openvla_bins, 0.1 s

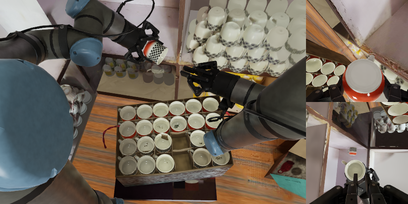R 110 -103 725, -77 -37 53, -56 79 -26, 17. L 9 -181 775, 67 23 71, 53 -82 -24, 68. Camera 756, -6 -45 -89

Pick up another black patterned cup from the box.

140 144 133 138 144 100 50 113 119 143 144 99 135 80
